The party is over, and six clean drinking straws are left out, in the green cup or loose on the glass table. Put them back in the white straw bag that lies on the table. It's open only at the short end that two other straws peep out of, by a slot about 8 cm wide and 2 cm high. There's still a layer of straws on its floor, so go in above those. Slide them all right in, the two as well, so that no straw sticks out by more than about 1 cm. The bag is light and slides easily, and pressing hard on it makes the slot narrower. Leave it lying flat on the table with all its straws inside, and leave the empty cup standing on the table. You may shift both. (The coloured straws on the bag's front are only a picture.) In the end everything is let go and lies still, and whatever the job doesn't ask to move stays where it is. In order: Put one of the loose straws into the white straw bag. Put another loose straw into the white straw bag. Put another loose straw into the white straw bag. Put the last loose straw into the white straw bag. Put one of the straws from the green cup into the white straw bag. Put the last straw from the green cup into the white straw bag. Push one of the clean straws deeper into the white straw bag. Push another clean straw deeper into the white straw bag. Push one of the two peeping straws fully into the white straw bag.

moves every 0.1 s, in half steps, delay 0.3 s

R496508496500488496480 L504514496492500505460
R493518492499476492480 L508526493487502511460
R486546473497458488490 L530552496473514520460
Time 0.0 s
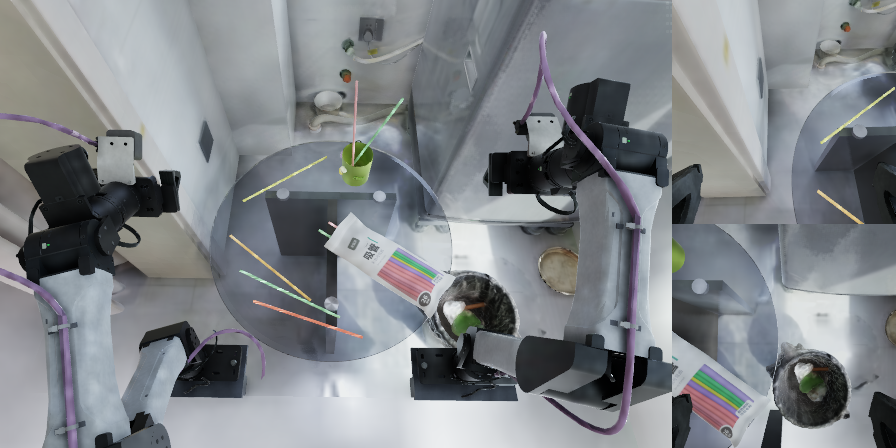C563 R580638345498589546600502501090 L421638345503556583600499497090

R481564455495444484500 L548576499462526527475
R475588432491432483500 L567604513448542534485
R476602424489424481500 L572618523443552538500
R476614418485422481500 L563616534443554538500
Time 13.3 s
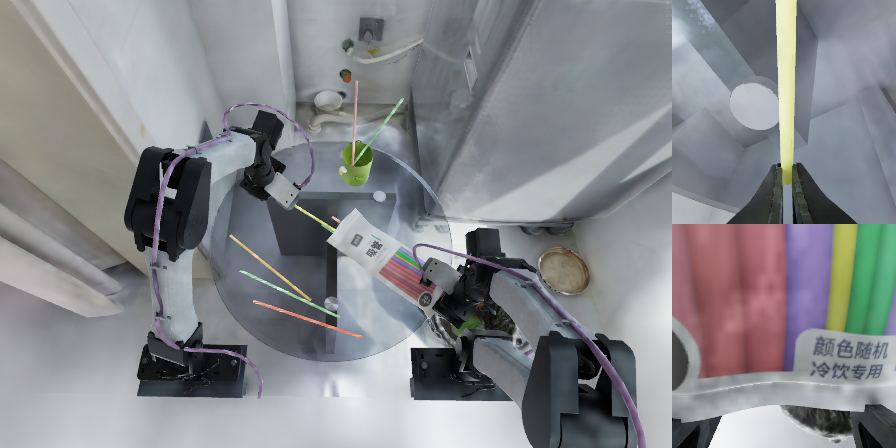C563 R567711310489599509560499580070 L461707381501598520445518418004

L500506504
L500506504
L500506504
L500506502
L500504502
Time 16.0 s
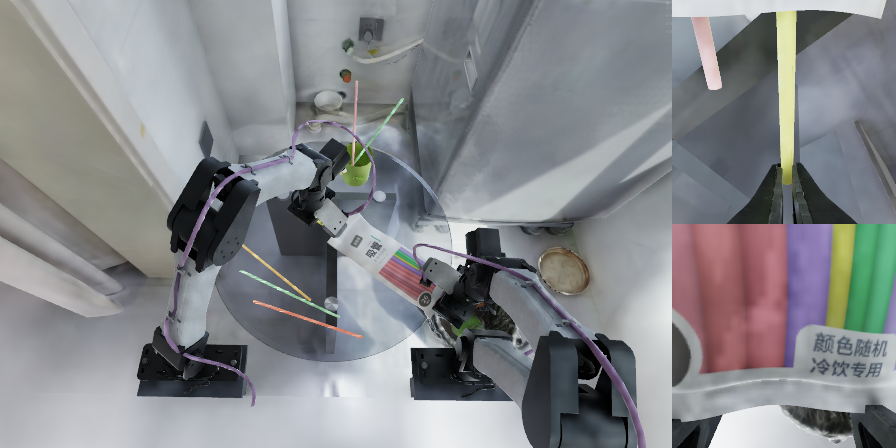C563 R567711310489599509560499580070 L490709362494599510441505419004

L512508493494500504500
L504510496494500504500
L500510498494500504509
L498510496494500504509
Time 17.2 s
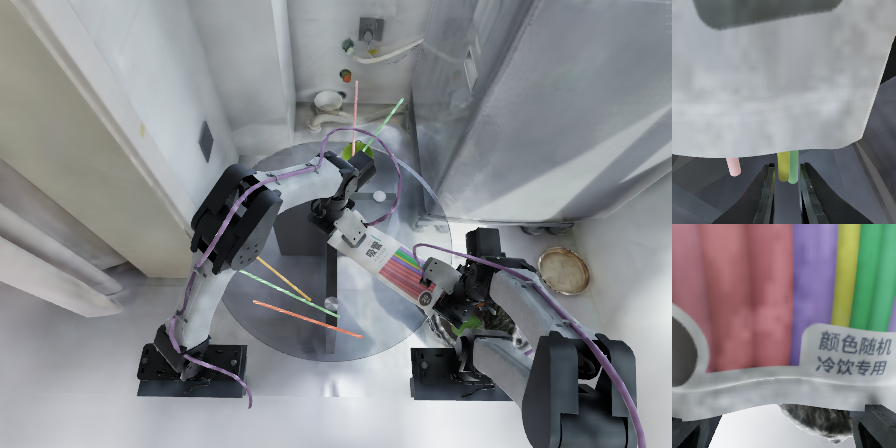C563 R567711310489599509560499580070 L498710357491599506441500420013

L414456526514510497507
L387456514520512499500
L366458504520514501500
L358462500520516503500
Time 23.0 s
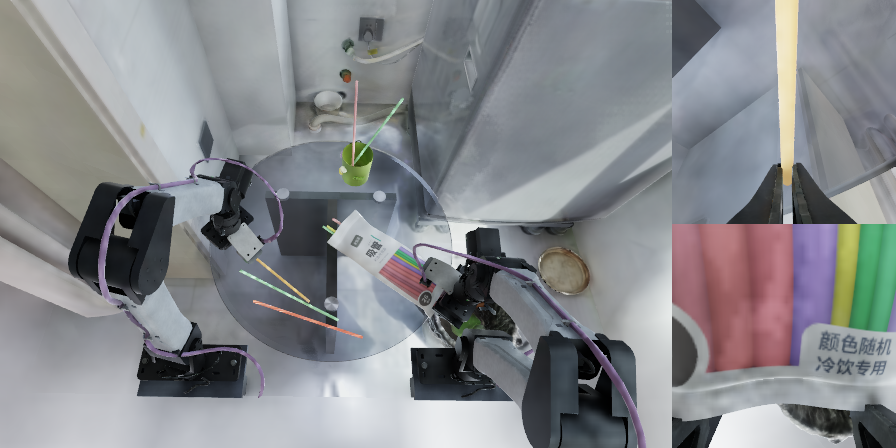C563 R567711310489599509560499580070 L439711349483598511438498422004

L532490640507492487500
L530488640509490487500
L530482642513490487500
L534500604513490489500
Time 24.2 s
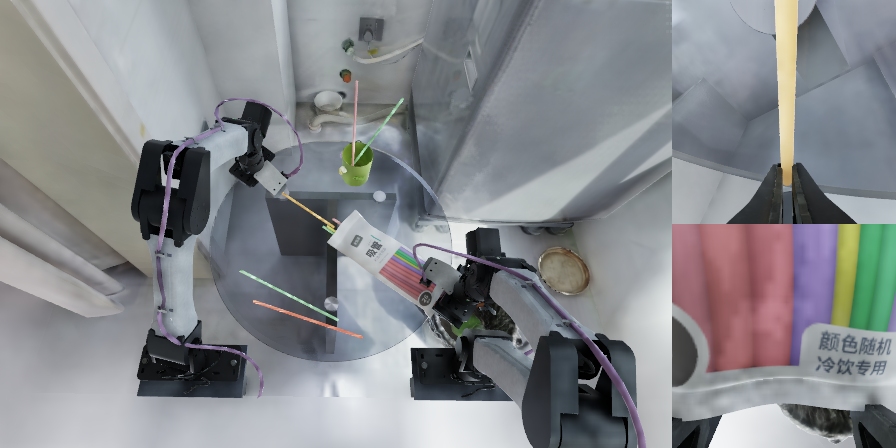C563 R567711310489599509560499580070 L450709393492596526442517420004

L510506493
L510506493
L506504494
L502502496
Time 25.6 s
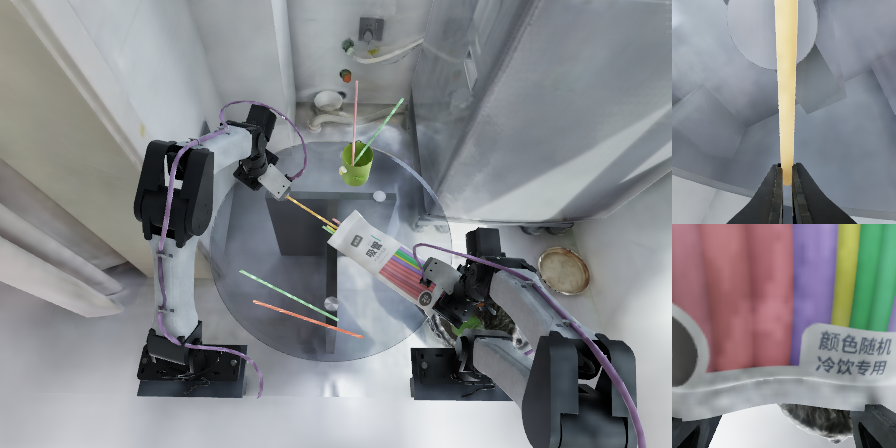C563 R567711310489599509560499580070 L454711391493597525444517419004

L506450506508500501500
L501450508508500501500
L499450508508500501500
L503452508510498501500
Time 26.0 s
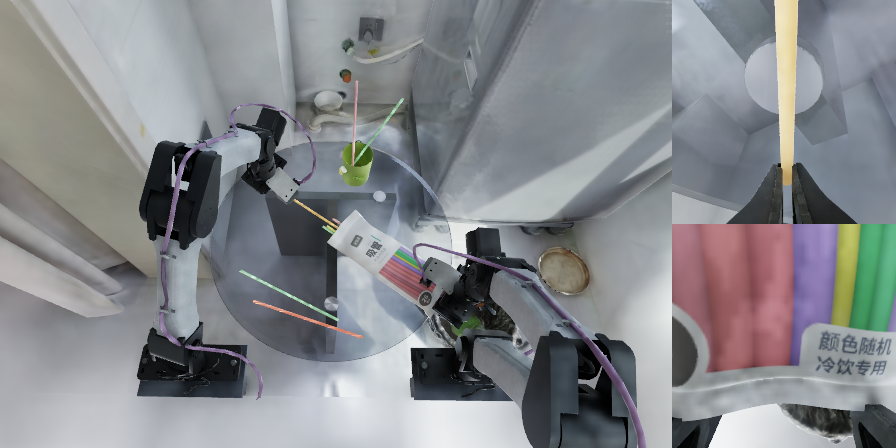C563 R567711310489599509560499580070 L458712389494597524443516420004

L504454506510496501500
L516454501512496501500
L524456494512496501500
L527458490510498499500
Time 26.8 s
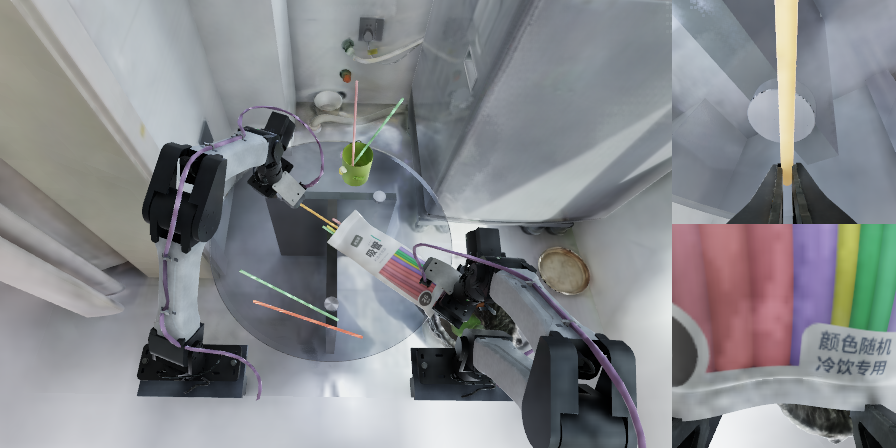C563 R567711310489599509560499580070 L463711386493597523443516419004

L501468508508500501500
L497468508508500501500
L497468508508500501500
L497468508508500501500
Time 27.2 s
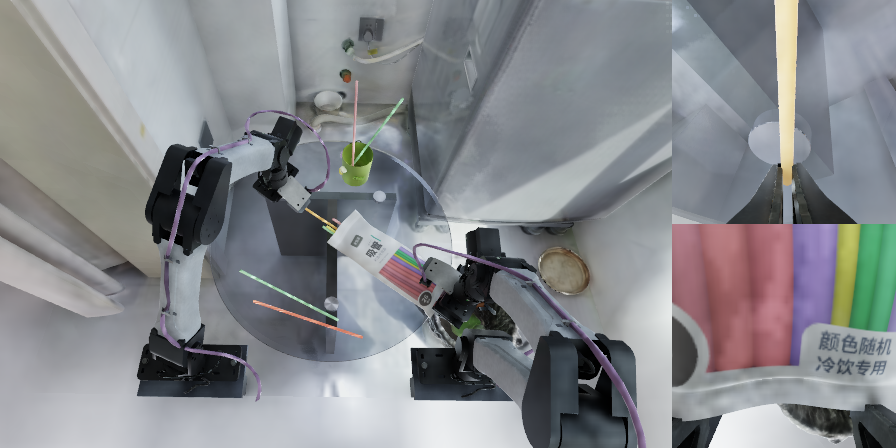C563 R567711310489599509560499580070 L465712384493597523442515420004

L497468508508500501500
L499470508508500499500
L499474508506500500500
L500486504
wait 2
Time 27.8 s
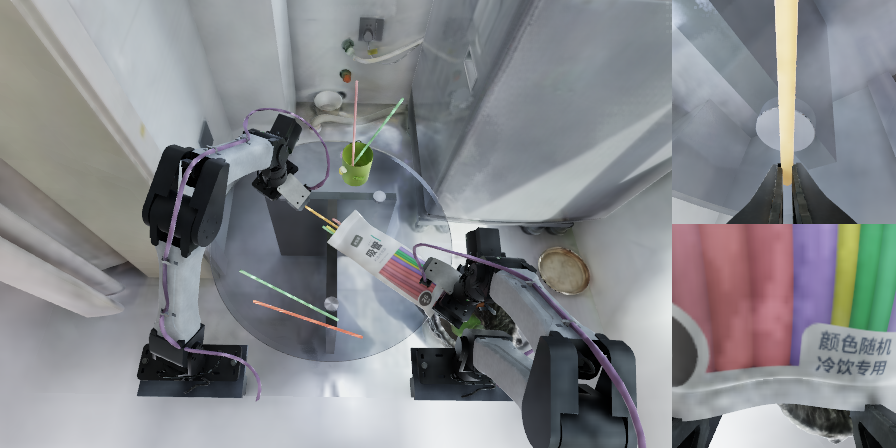C563 R567711310489599509560499580070 L465709385493596526443517420004

hold
L503506492496498500500
L509510481494496502500
L524514466490494505500
L539520455488492507500
L556518438485492509500
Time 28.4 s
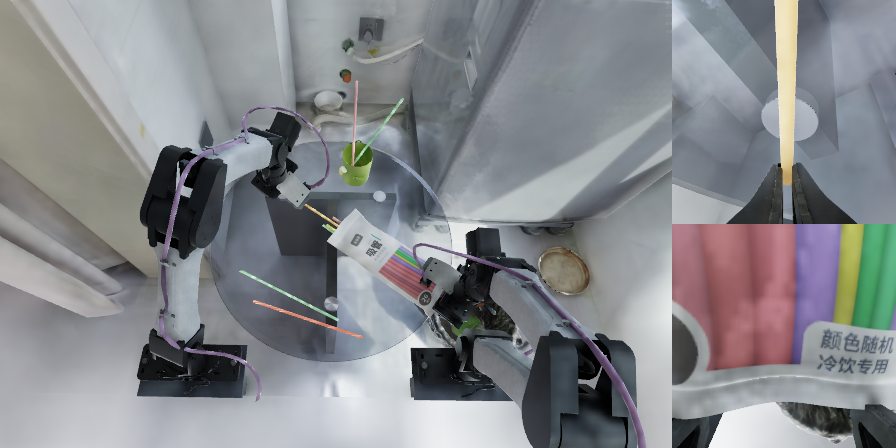C563 R567711310489599509560499580070 L465708385493596527443518420004

L565516429483490511500
L571516425481490511500
L575518424481490511500
L573524425479490514500
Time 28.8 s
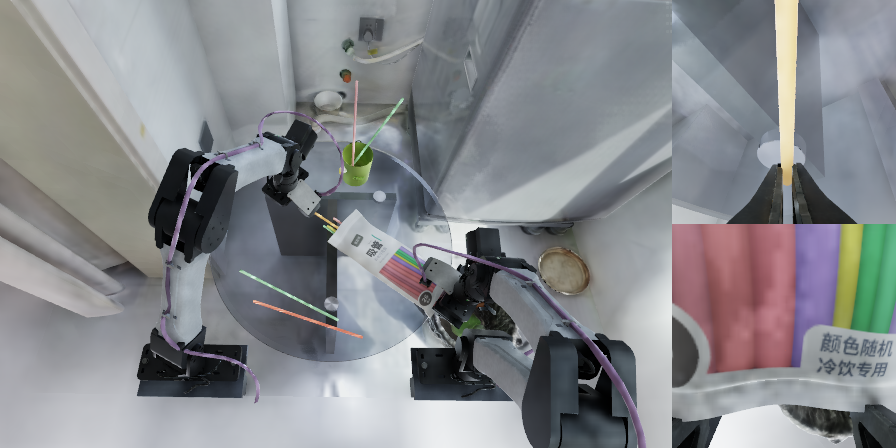C563 R567711310489599509560499580070 L471709379490597524443514419004

L573528423479492514500
L565526435483494511500
L560526446485496509500
L544524467488498507500
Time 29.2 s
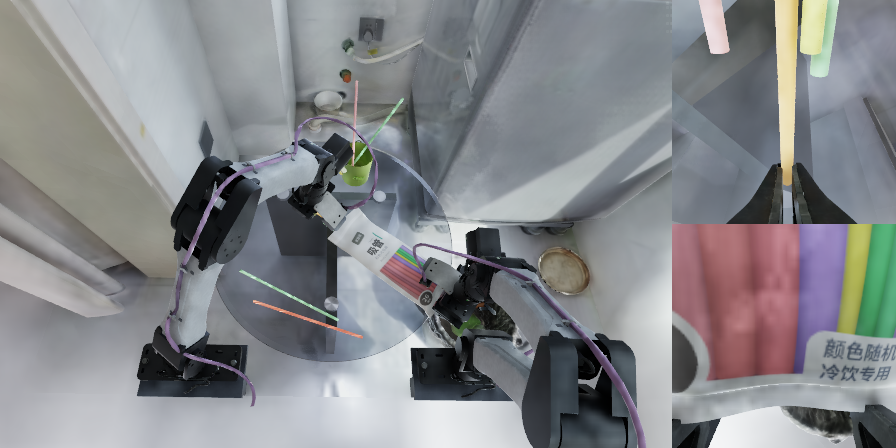C563 R567711310489599509560499580070 L486707369487597519442508419004

L533526482492498503500
L513526487492498503500
L503526492492496503500
L502524494492496503514
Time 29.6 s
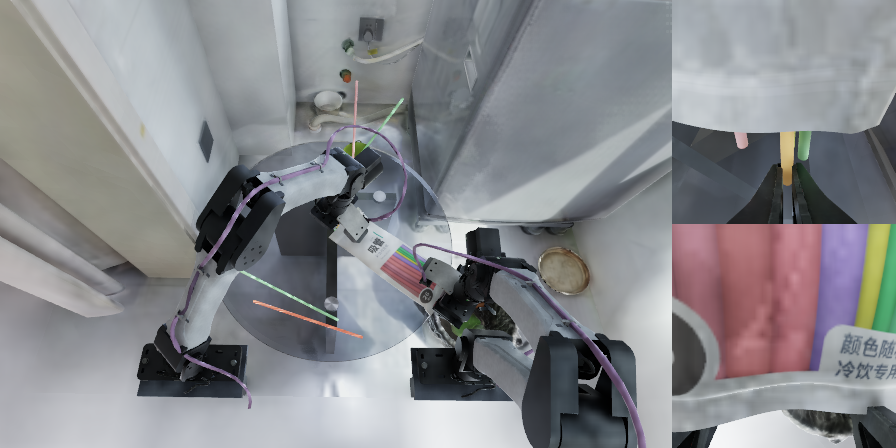C563 R567711310489599509560499580070 L499707361484598515440503420004

L502526494492498503510
L500526494492498503500
L499528492492498505500
L497524492492498505500
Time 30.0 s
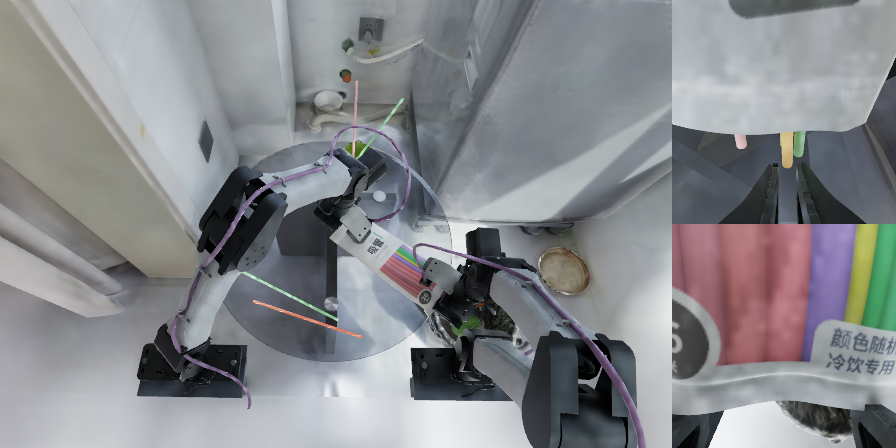C563 R567711310489599509560499580070 L500707361485598515440503420012

L498516494
L500504496
L490482507500502500500
L481468517502504498500
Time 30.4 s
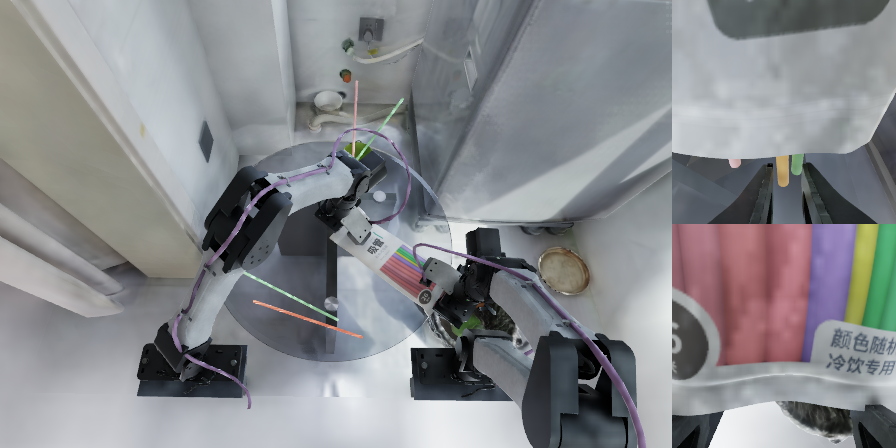C563 R567711310489599509560499580070 L500710360483598512441500419014

L467460520506502496511
L460452523512500493511
L432452497513494491506
L418454474515492489500
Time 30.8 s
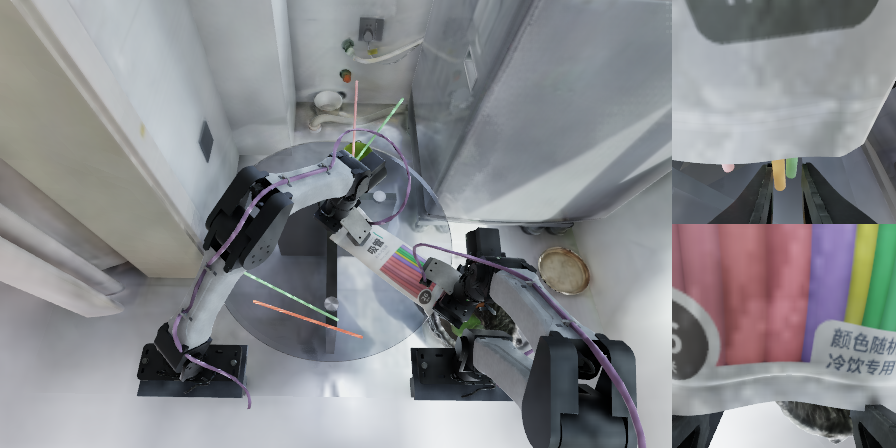C563 R567711310489599509560499580070 L499710360483598511441499419017

L394462446513492491500
L383468432514492493500
L372472423510492495500
L368476419508492497500
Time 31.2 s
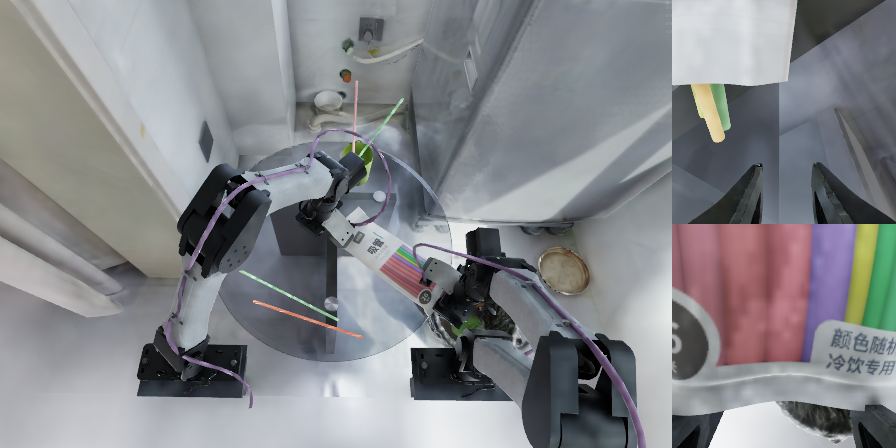C563 R567711310489599509560499580070 L489708356482598510444499417025

L377478429510492495500
L383482434512492495500
L413504458514494493500
L438524476516498495500
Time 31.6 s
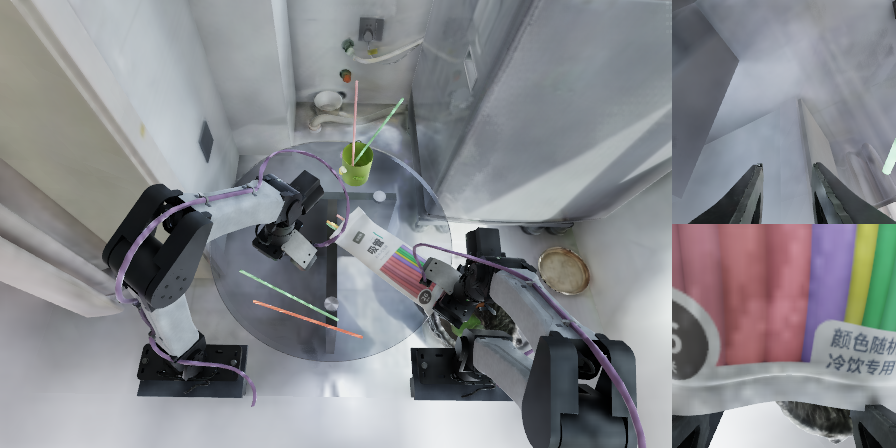C563 R567711310489599509560499580070 L465704338481598508451498413025

L465536487508500497500
L479536489502502502500
L490518501
L492512505
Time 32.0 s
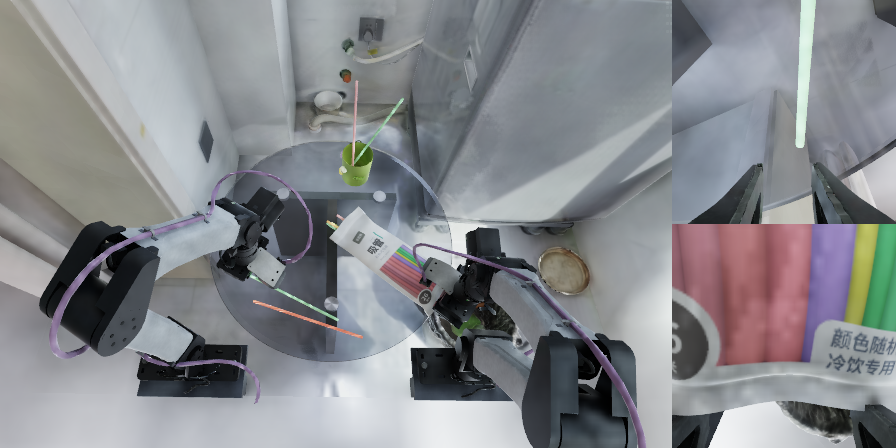C563 R567711310489599509560499580070 L450705328482598509456500410025

L492508503
L492506501
L490506501
L490506501
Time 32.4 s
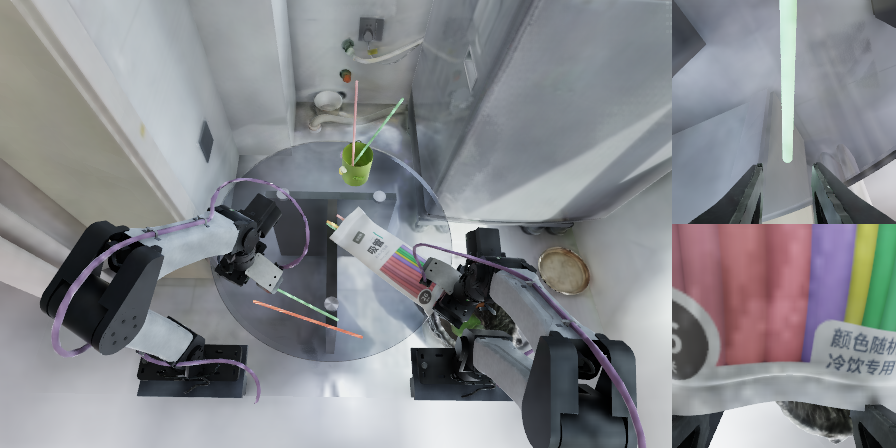C563 R567711310489599509560499580070 L449708327482598509456500410025

L492504501
L494500502
L498498502
hold
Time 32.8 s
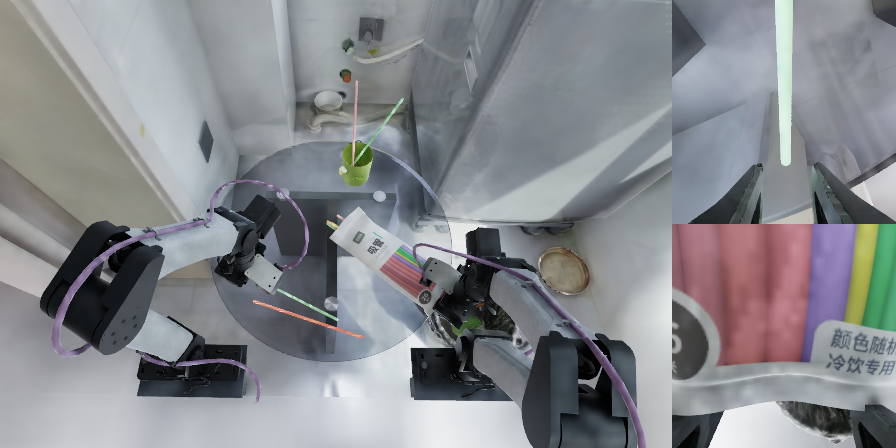C563 R567711310489599509560499580070 L449709327482598509456500410025

hold
hold
L503502508504500498500
L505504514508500495500
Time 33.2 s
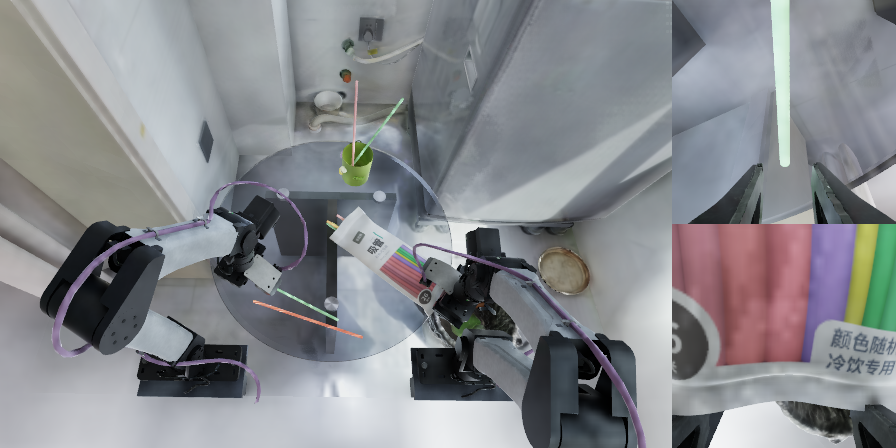C563 R567711310489599509560499580070 L448709327482598509455500411025

L505514514506500496500
L503520512
L500522504500500500500
L496522494496500502500
L495518492494500502486
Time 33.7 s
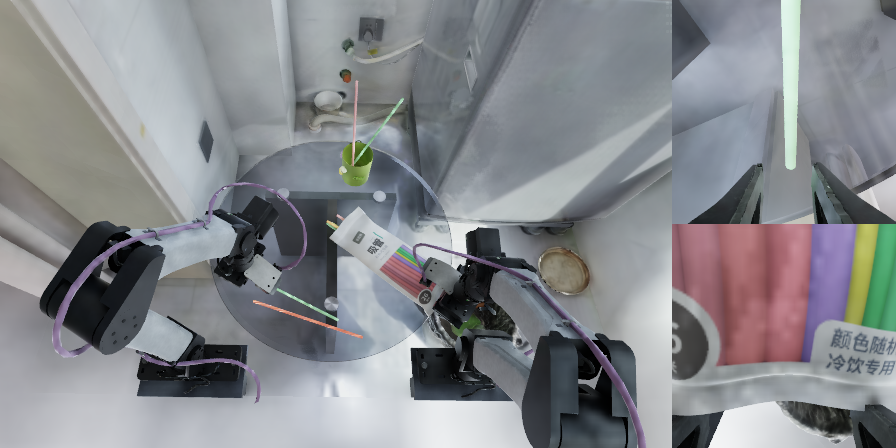C563 R567711310489599509560499580070 L448710328483598511455503411025

L498512494496500502486
L500508498496500500492
L500508498
L500508496
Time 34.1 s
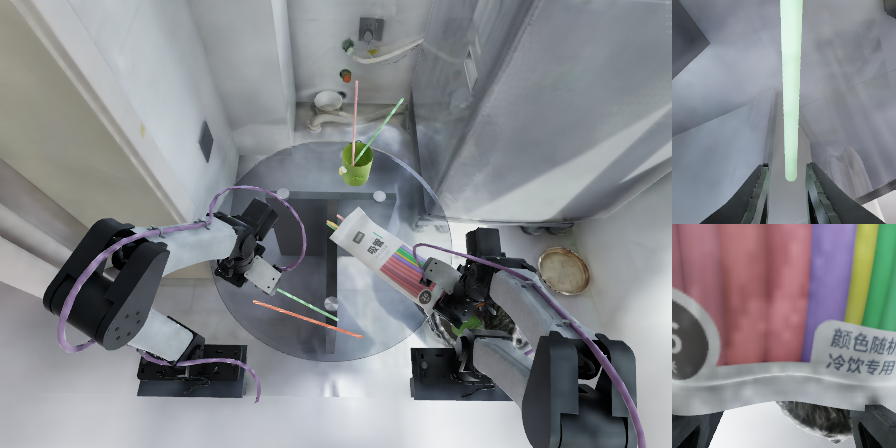C563 R567711310489599509560499580070 L448712328483598512455503411015

L500508496
L500506496498500502494
L500504498498500500494
hold
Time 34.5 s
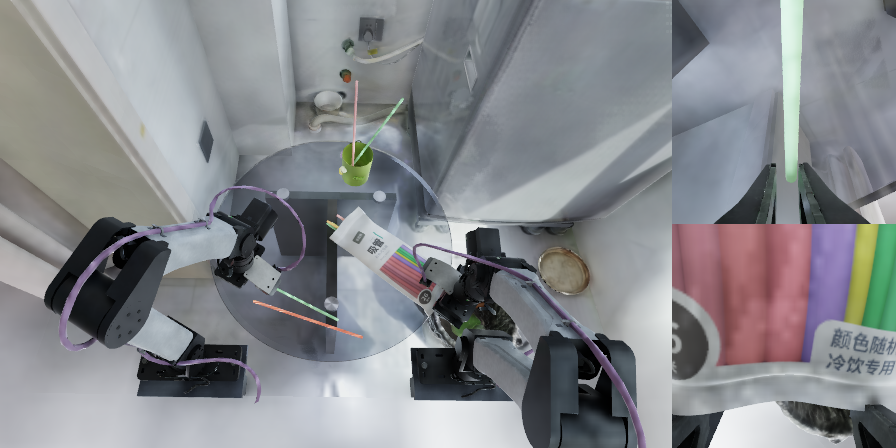C563 R567711310489599509560499580070 L448712328483598512455503411011

hold
hold
hold
L495488488494500504500
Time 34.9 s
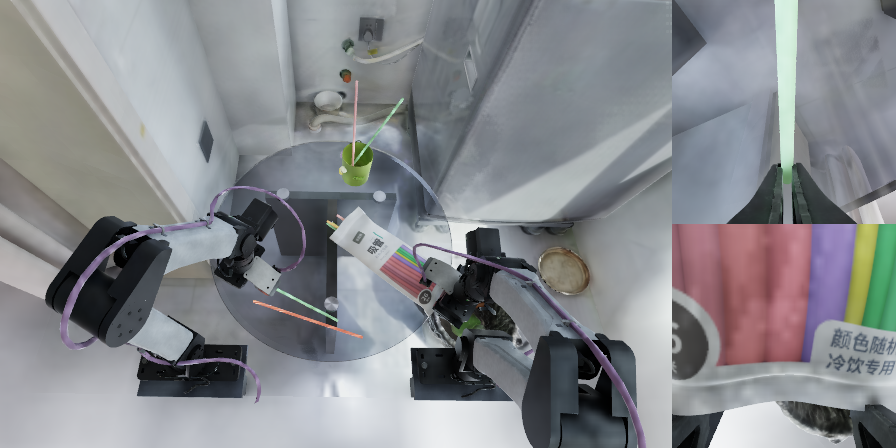C563 R567711310489599509560499580070 L447713328482598511455502411004

L488474479488502507500
L496456502494506504500
L506440534502512498500
L517444595512516493500
L520456635515518491500
L517474655512520493500
L516486659508520493500
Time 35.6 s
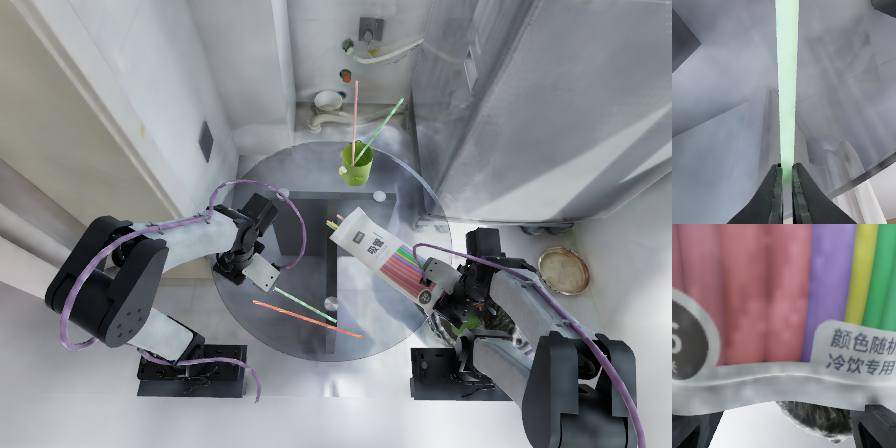C563 R567711310489599509560499580070 L447708330481598509453499412004

L518486659507520491500
L520482661507520491500
L519482657505520490500
L519484653503518492500
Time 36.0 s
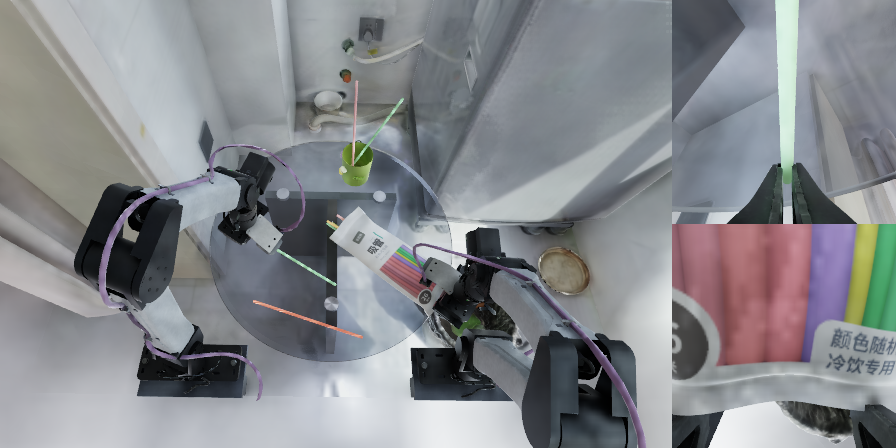C563 R567711310489599509560499580070 L449706354484598515448505415004

L517486647505516492500
L518488643509512491500
L526506604509508491500
L531524570509504491500
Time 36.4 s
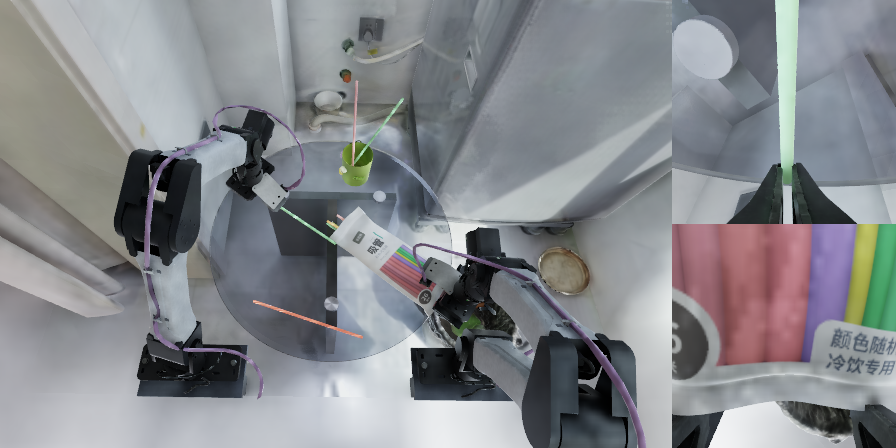C563 R567711310489599509560499580070 L451704383489597523442512419004

L529534518502504496500
L528534496498504496500
L524514496
L522506496
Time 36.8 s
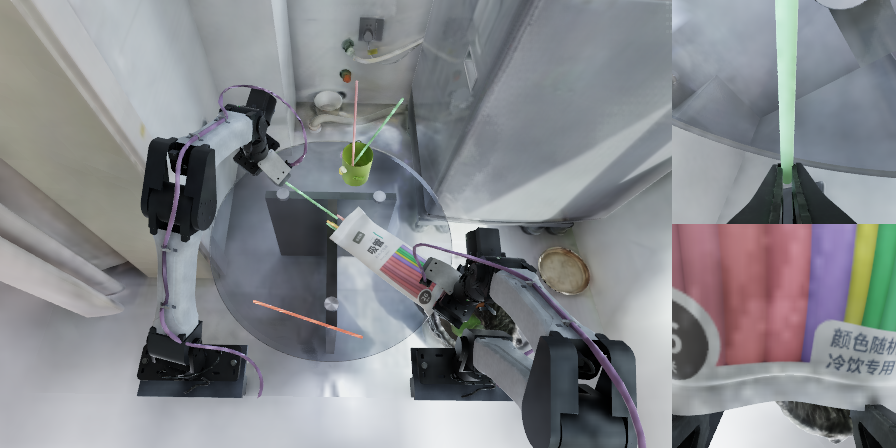C563 R567711310489599509560499580070 L453706400492596528440518422004

L518502499
L516502499
L516502497
L514504497500502498506
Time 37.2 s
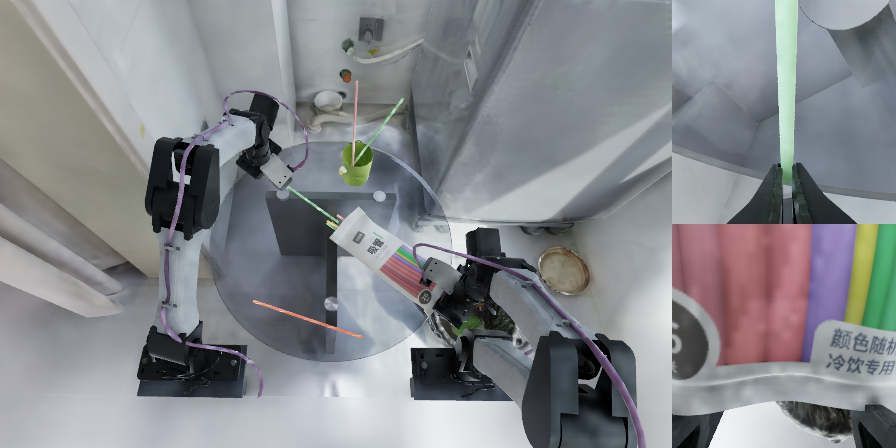C563 R567711310489599509560499580070 L454710399492596527440517422004

L512504497
L506502498
hold
hold
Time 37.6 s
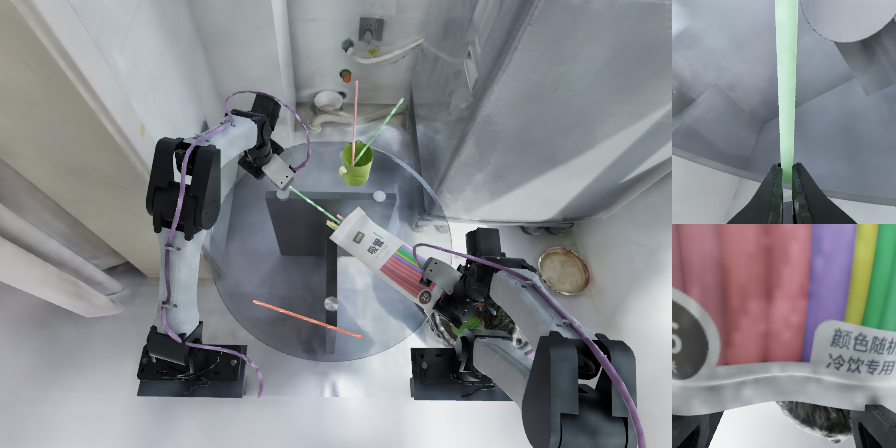C563 R567711310489599509560499580070 L456710399494596527439518423004

hold
L502494500502496500500
L506486500504494498500
L516488493
L523486486
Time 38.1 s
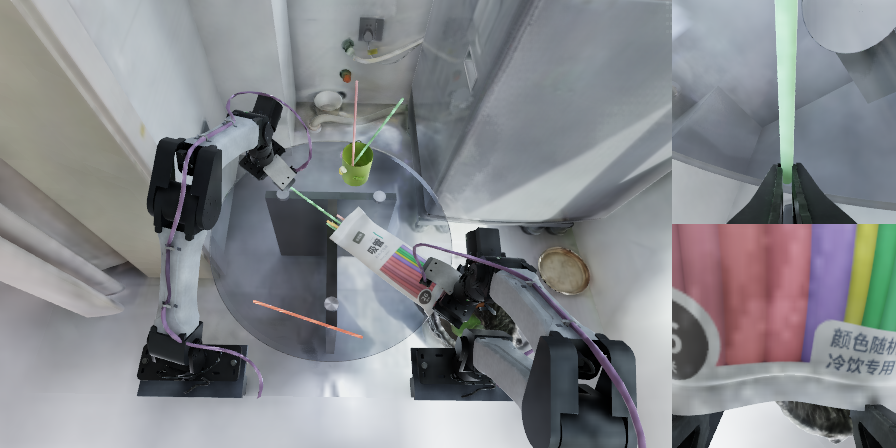C563 R567711310489599509560499580070 L456710399494596527439518423004

L527478482502498500500
L523466482502500502500
L519456489
L514450495506500500500
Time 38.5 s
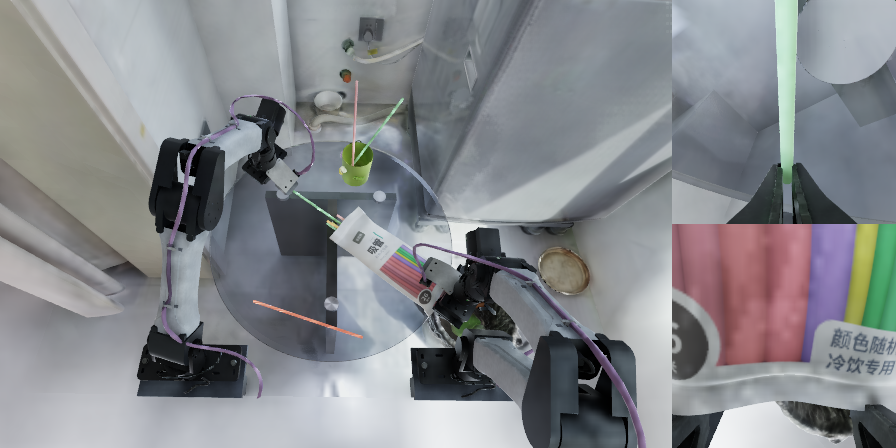C563 R567711310489599509560499580070 L458712397494596526440517422004

L506450500
L500450504506500500500
L502452502508498499500
L506454500508496499500
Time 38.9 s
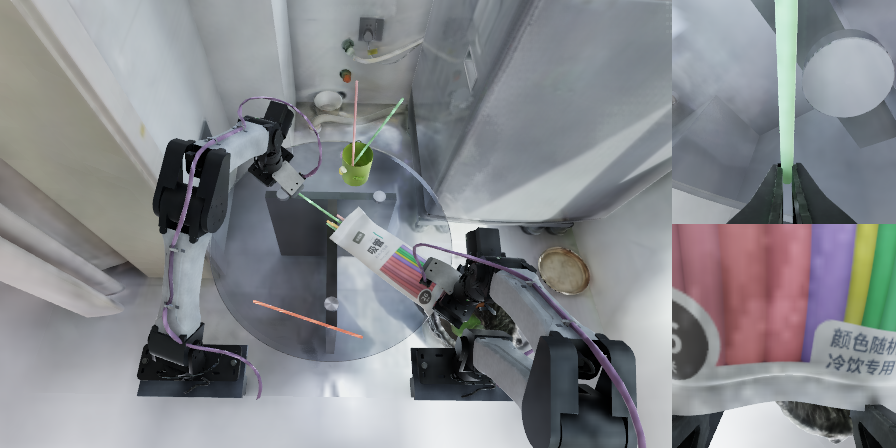C563 R567711310489599509560499580070 L462712395494597525440516422004

L518454495510496497500
L525454490510496497500
L531456488510498499500
L537458487510500497500
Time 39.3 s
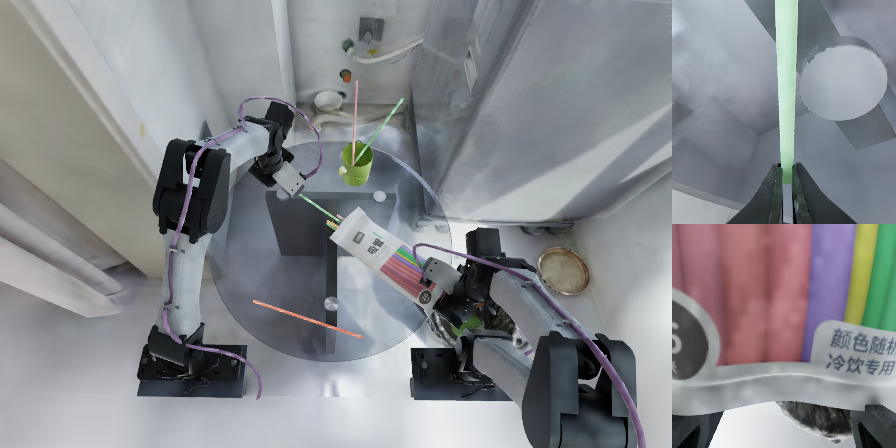C563 R567711310489599509560499580070 L462712395494597524440516422004

L537470481506502498500
R496498502 L536480477502504498500
R494498504 L535480479500506496500
R494498504 L533478484500506496500
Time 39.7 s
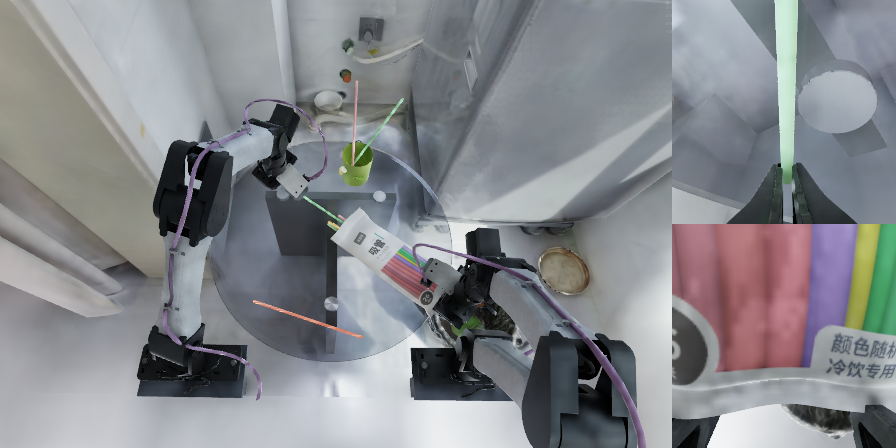C563 R567711309490599509560499580070 L464711393492596526441517421004

R492498505 L531476484500506494500
R492498505 L531476484500506494500
R492498505 L531476484500506494500
R492498505 L531476484500506494500
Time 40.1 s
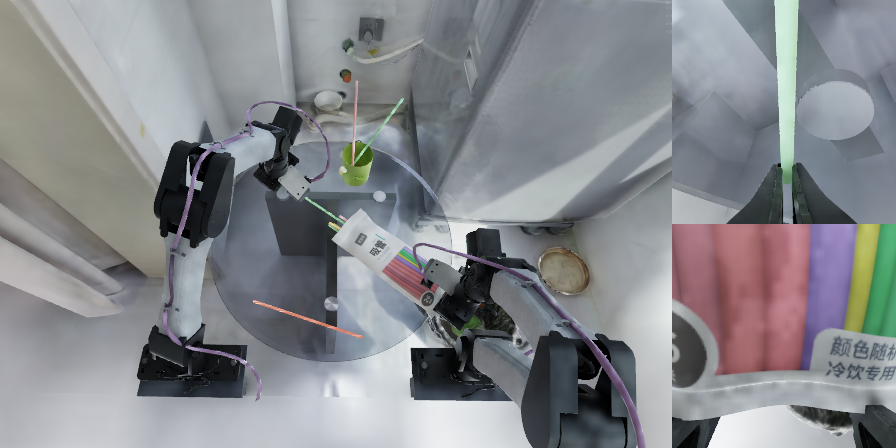C563 R568711309491599508561499580070 L464711392491596527442517420004

R494498504 L531478484500506494500
R494498504 L529480484500506494500
R494498504 L529480484497508492500
R494498504 L529480486497508492500
R494498504 L531480486497508492500
R494498506 L529482486497508492500
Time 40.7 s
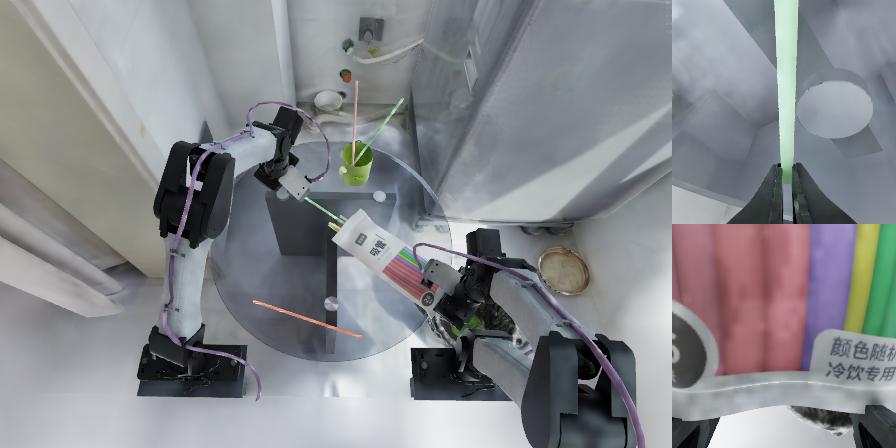C563 R568711309491599508561500580070 L464711392490596527442517420004

R494498506 L529484486497508492500
R494498506 L527484486497506492500
R494498506 L527484484497506492500
R494498506 L523484488497508492500
R494498506 L520486493495510492500
R494498506 L508488501495510492500
R494498506 L497488510495510492500
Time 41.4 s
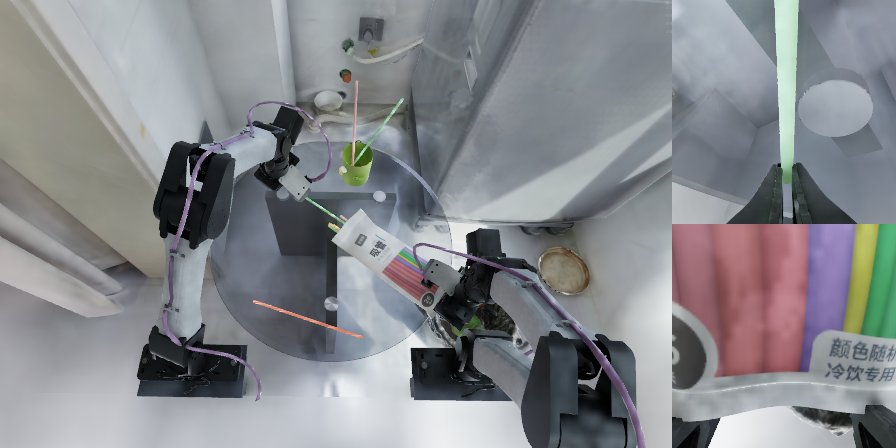C563 R568711308491599507561500580070 L465711392490595528442517420004

R494498506 L487490515495508492500
R496498506 L479492518493506492500
R500500506 L483492517495504490500
R504500502 L489490515495502492500
